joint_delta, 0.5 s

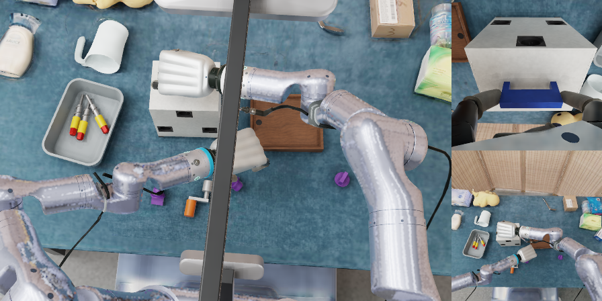R joints 94 -89 -3 -51 -110 43 10, 461 112 193, 31 2 -95, -7 100 0, 69, tips 1 91 125, -10 150 141, -17 88 82, -34 80 76, -54 84 76. L joints -40 -104 -37 -91 8 12 129, 322 -19 56, -16 -8 -98, 50 -86 -1, 38, tips -9 97 125, 7 129 148, 12 80 78, 30 77 73, 48 81 67. Camera 2 -10 1221, 30 3 -95, 9 -100 0

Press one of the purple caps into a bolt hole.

R500500500500500500500454t500499501i500499500 L623408472387536739476487t500502498i500494499
